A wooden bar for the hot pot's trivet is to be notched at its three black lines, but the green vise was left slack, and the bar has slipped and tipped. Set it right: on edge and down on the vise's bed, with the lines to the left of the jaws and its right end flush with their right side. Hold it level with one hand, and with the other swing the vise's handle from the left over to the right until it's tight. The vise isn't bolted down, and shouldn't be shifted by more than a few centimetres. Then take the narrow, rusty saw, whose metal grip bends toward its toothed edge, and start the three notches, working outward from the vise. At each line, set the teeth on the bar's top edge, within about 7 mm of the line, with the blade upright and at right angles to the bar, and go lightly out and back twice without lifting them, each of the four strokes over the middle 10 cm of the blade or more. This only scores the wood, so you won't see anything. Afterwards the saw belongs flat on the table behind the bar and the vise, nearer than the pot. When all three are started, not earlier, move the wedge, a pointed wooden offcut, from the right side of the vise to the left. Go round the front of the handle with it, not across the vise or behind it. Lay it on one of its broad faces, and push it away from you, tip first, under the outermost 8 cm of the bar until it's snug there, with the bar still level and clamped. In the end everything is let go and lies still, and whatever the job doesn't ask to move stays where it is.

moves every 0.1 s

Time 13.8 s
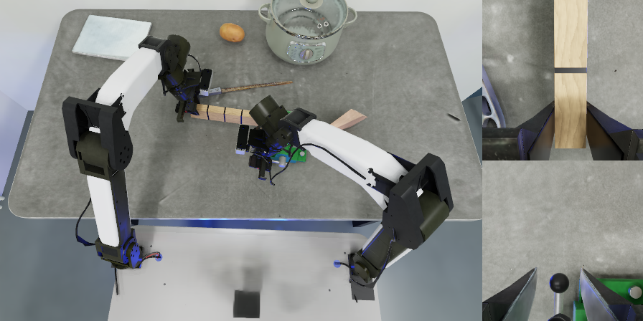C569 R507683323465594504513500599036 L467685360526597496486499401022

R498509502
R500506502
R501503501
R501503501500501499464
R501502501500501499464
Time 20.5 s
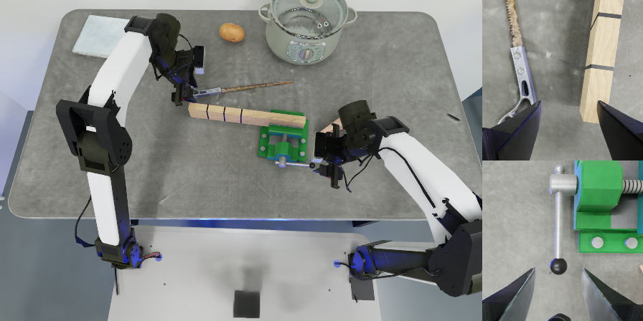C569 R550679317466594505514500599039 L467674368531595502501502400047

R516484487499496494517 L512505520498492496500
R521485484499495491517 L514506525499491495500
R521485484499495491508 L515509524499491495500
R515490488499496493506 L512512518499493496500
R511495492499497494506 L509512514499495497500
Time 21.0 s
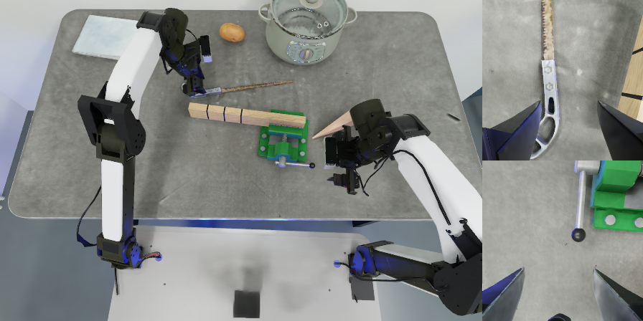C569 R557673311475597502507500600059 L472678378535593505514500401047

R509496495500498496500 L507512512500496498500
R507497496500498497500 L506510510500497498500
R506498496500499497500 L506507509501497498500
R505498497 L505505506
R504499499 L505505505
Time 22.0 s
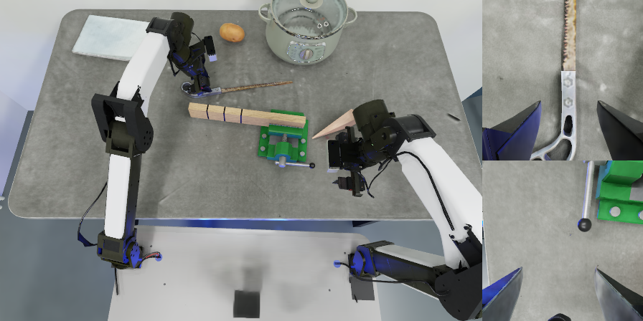C569 R559671310478598501505500600061 L474685384537592507520499402047

L502500501
L502499501
L502500500
L502501500
hold
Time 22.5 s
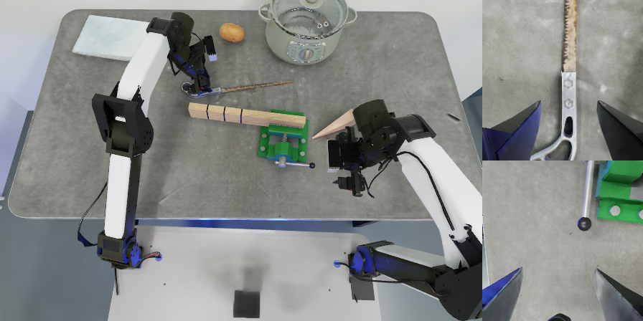C569 R559671310479598501505500600061 L475685384538592507520499402047

hold
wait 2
L505509501499500500491
L509518502497500499491
L511523501497500499494
L509522500
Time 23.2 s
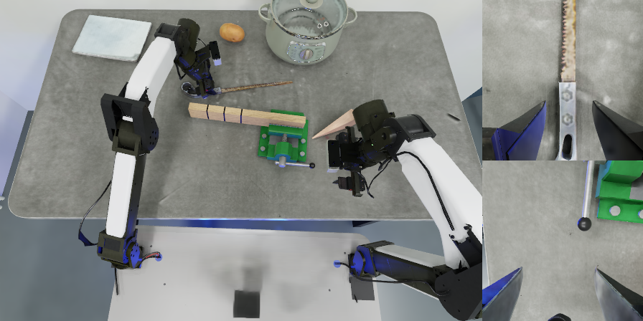C569 R559671310479598501505500600061 L478692384539592504520496402039

L506514502
L505510503
L502505502
L500503501
L499501500500499500462
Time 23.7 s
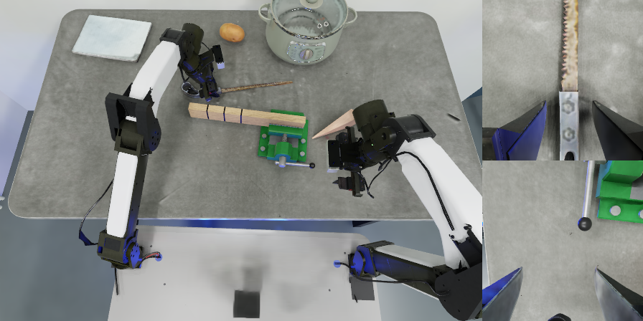C569 R559671310479598501505500600061 L480695385539592504520496402031

L499501500500500500462
L499500500500500500477
L499499500500500501485
L499500500500500501485
L499500500500500501485
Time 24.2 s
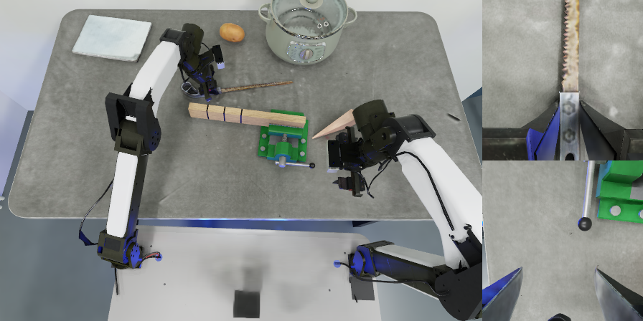C569 R559671310479598501505500600061 L480695385539592504520496402016

hold
hold
L499494499501500500490
L498488498502500500490
L497477496503500501490
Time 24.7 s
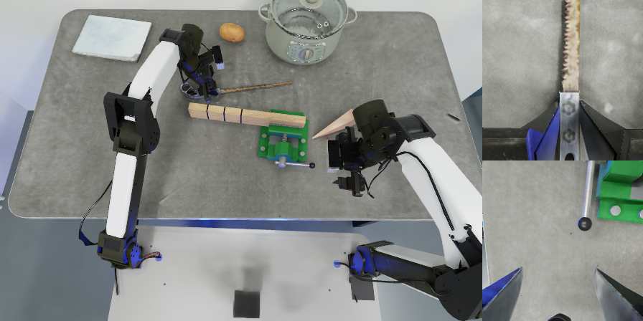C569 R559671310479598501505500600061 L479694384538592504520496402016

L496468497506500501490
L496467497506500501490
L497470497505500501490
L498482498
L499492498
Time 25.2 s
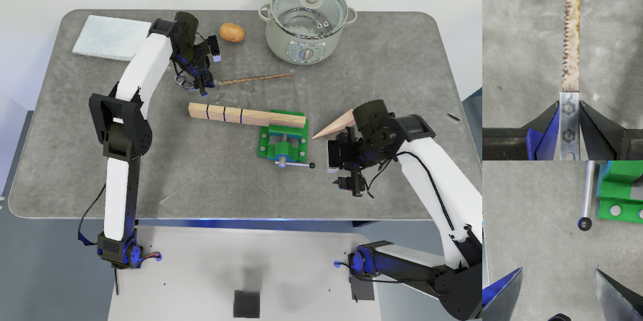C569 R559671310479598501505500600061 L477682383537592510521502402016

L500497499
L500497500
L500497500
L500497500
L500497501
L501497501
L500498500
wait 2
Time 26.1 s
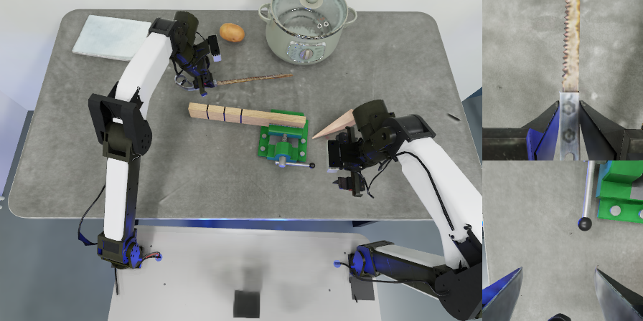C569 R559671310479598501505500600061 L477682382537592510520503402016

hold
hold
L500491495497497496490
L500482489493494493490
L502471481489491489490
L501466477486488487490
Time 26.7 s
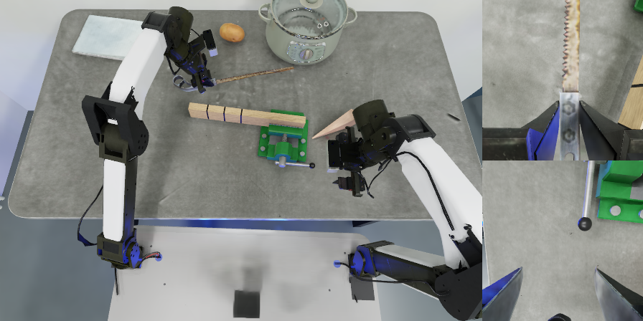C569 R559671310479598501505500600061 L477674378544590506527493404016

L503469474485487486490
L505473472484487486490
L507480471484488486490
L508484470484487486490
L509488471485487486490
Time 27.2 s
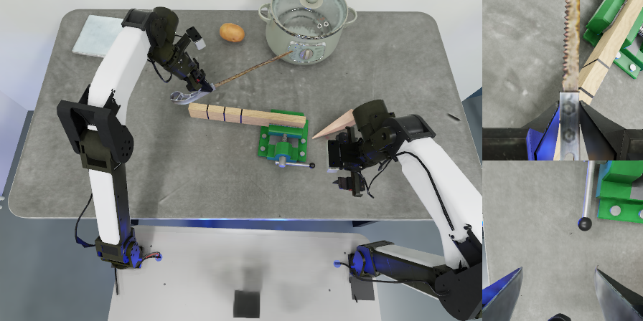C569 R559671310479598501505500600061 L479664365559580495541465416016

L511489473486487485490
L511490473486487485490
L510490474486487485490
L510489474486487485490
L510489474486487485490
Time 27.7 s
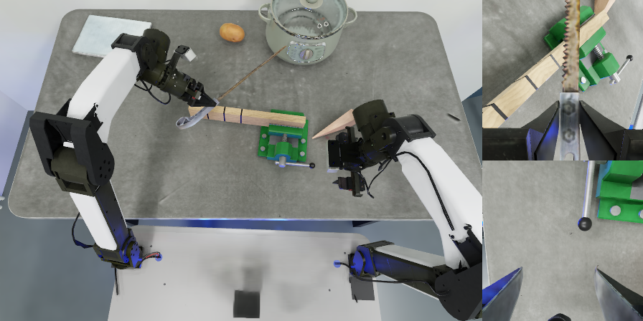C569 R559671310479598501505500600061 L482661350575566492547438437016

L511490474486487485490
L510490475487487485490
L510492475487488485490
L510492475486488485490
L511494475486488485490
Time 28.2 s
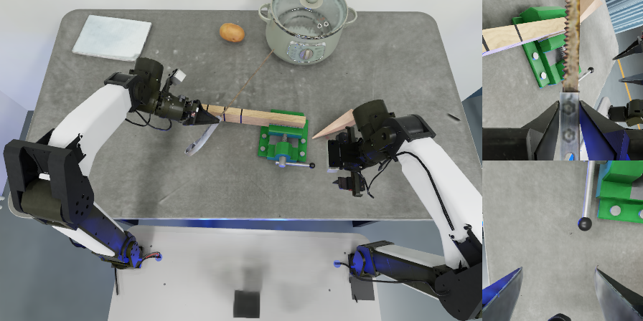C569 R559671310479598501505500600061 L485659337588548497544418463016

L511494476486488485490
L511495477487488485490
L510496477487488485490
L510497478487488486490
L510497478487488486490
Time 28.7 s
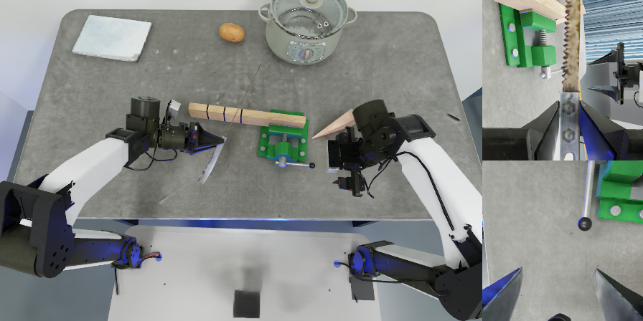C569 R559671310479598501505500600061 L489661323595531506531405491016

L509497478487488485490
L508497481488488486490
L505495491493491491490
L504494494495492492490
L504498492494492493490
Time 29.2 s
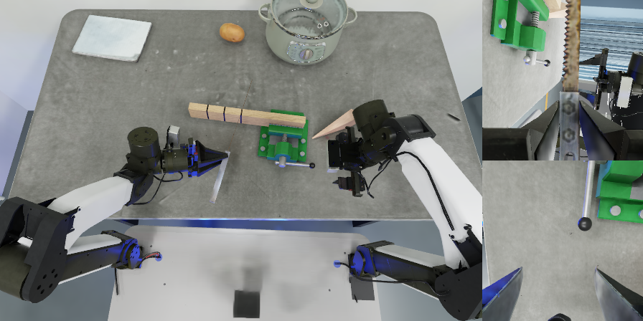C569 R559671310479598501505500600061 L492662314597518515516402512016

L504498490494493493490
L503496493496493494490
L502496497498495495490
L501497498499496496490
L501498497498496496490
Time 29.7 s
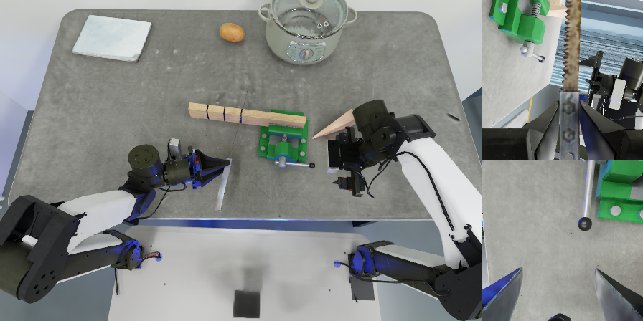C569 R559671310479598501505500600061 L493663310597513521509402520016

L502498495498496496490
L502498495498495496490
L501498497498496496490
L500497500499497497490
L500496501
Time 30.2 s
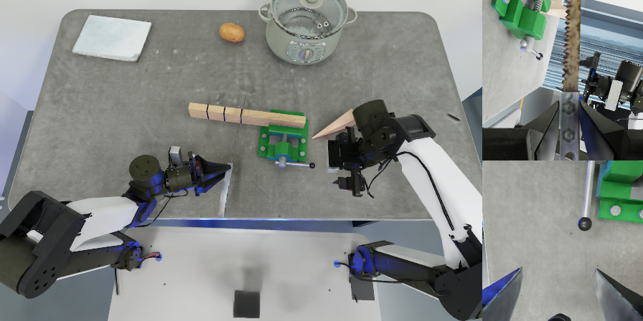C569 R559671310479598501505500600061 L493663308596510525504403525016

L500497501
L499497501
L499497501
L500498501
hold
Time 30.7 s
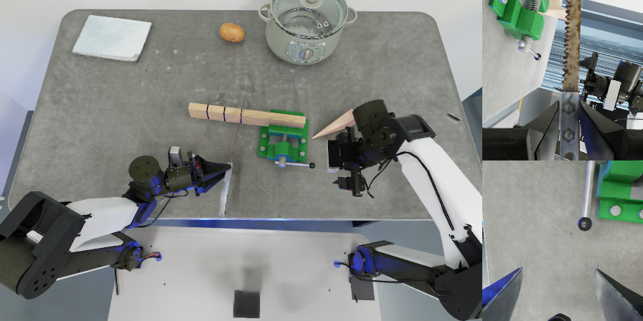C569 R559671310479598501505500600061 L494663308596509525503403524016

hold
hold
hold
L501506500501499500490
L502512500501497500490
L502510500501497499490
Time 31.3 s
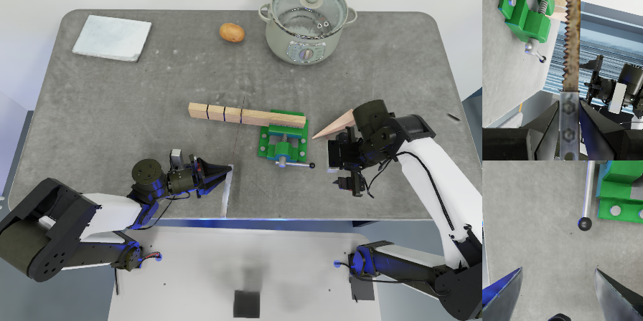C569 R559671310479598501505500600061 L494665308596510527503403525016

L501506501
L500505501
L499505501
L499505504
L499505506
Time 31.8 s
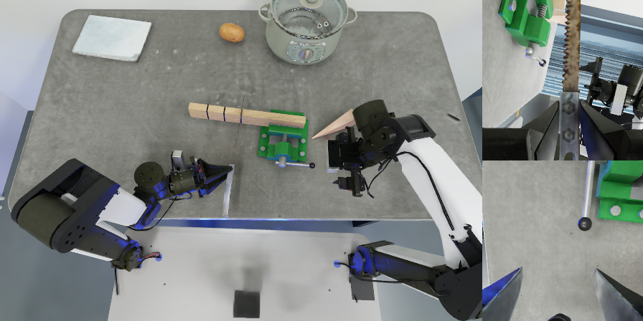C569 R559671310479598501505500600061 L494667308596507528501402522016

L500506514
L501506520
L502508527
L504510531
L504511534
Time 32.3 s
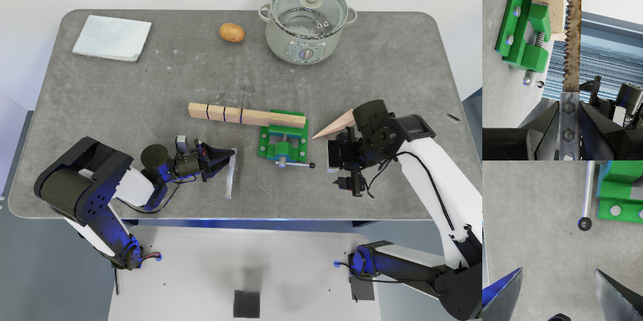C569 R559671310479598501505500600061 L496669320595507529500402522016

L503511533
L502509521
L502509517
L502509518
L501510519
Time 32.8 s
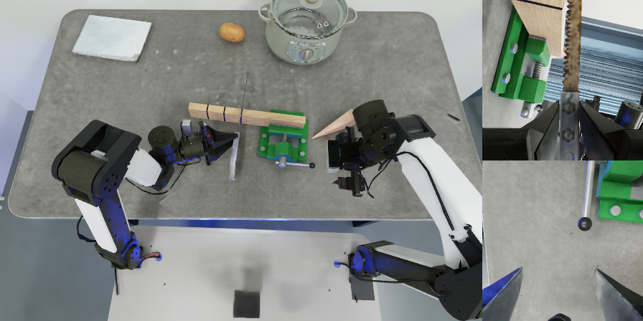C569 R559671310479598501505500600061 L498672333595507529500402522016

L501508511
L501508509
L501508509
L500508509498501502490
L500508507
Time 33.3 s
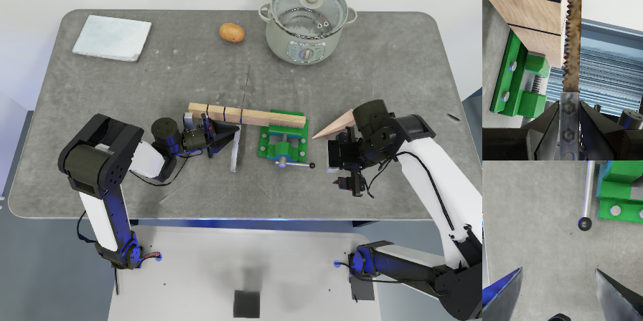C569 R559671310479598501505500600061 L498673339596507529501402521016

L500508506
L500507504
L501506504
L501506505
L501506504
